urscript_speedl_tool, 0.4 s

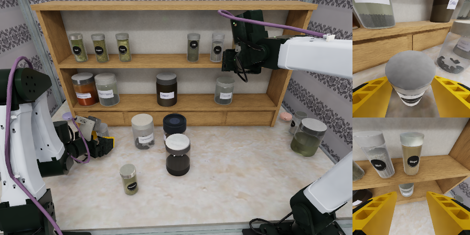R 203 228 643, 15 39 91, 99 -2 -15, 56. L -268 488 586, 47 28 84, 87 0 -49, 66. Camera 530, 0 57 82, 100 0 0

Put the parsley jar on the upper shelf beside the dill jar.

speedl(in_tool([0.000, 0.000, 0.000, 0.00, 0.00, 0.00]), a=5) # right
rq_move(103) # right
speedl(in_tool([0.000, 0.000, -0.001, 0.00, 0.00, 0.00]), a=5) # left
rq_move(182) # left
